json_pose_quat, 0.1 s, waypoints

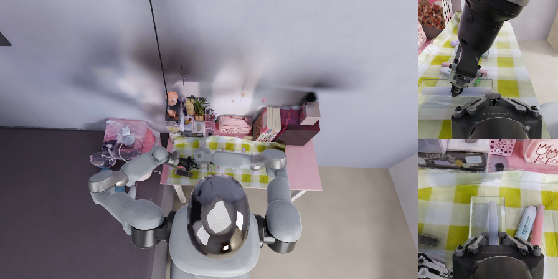R 492 56 36, 40 -5 -91, 4 -100 7, 18. L 414 70 41, 2 -82 -57, -100 -3 0, 2. Camera -94 15 1361, 47 2 -88, 4 -100 0
{"right": {"position": [0.492, 0.056, 0.036], "rotation": [0.029, 0.978, 0.024, 0.205], "gripper": 0.018}, "left": {"position": [0.414, 0.070, 0.041], "rotation": [0.323, 0.636, -0.617, 0.332], "gripper": 0.002}}

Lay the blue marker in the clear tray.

{"right": {"position": [0.495, 0.054, 0.029], "rotation": [0.032, 0.981, 0.021, 0.191], "gripper": 0.000}, "left": {"rotation": [0.319, 0.637, -0.619, 0.331], "gripper": 0.000}}
